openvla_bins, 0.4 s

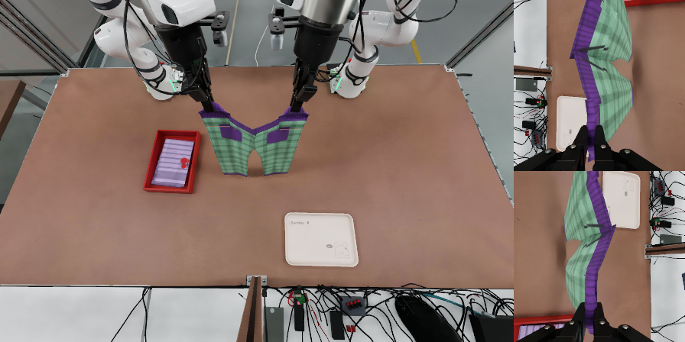R -115 -160 483, 15 61 78, 1 79 -61, 12. L 94 -160 482, -12 59 80, -1 -80 60, 11. Camera 939, -2 -33 -94

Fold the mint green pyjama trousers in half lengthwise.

128 128 127 127 128 128 0 128 128 128 128 128 128 1
